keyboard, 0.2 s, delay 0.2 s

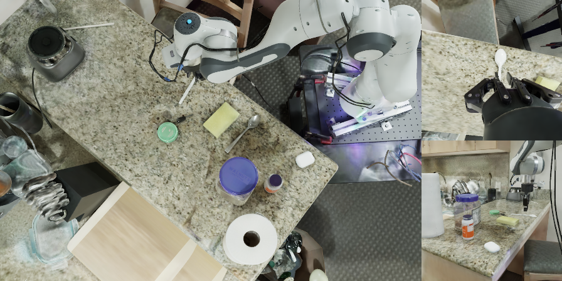R -61 1353 614, 0 100 0, 87 0 -49, 29. Camera 1401, 0 96 27, 100 0 0

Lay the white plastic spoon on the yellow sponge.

> a1 f10 x1
